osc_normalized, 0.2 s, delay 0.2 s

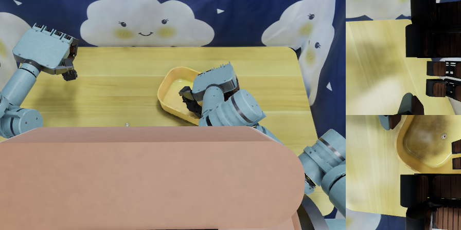R 402 -147 111, -44 -33 -83, -84 49 25, 95, tips -75 -58 118, -102 -166 116, -78 -179 112, -14 -81 61, 5 -92 52. L 508 274 167, 2 15 -99, 100 9 4, 21, tips -72 82 101, -70 109 105, -48 122 106, -12 82 60, 8 91 52. Camera 8 -14 846, 44 -2 -90, -1 -100 1

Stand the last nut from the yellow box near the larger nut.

[0.052, 0.004, -0.009, -0.010, -0.087, -0.029, -0.05, 0.000, 0.000, 0.000, 0.000, 0.000, 0.000, 0.000, 0.000, 0.000, 0.000, 0.000, 0.000, 0.000, 0.000, 0.000, 0.000, 0.000, 0.000, 0.000, 0.000, 0.000, 0.71, 0.000, 0.000, 0.000, 0.000, 0.000, 0.000, 0.000, 0.000, 0.000, 0.000, 0.000, 0.000, 0.000, 0.000, 0.000]
